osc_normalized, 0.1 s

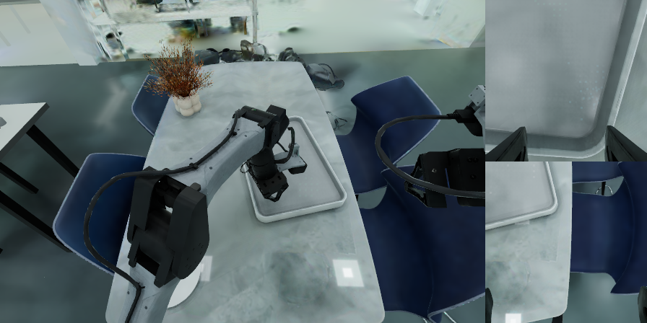R 274 -270 319, 48 1 -88, 1 -100 -1, 98. L 416 -28 82, 0 -20 -98, -91 -41 8, 54. Camera 71 7 616, 64 7 -77, 4 -100 -5

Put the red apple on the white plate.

[0.000, 0.000, 0.000, 0.000, 0.000, 0.000, -1.00, 0.041, 0.146, 0.028, -0.046, -0.020, 0.043, -0.92]
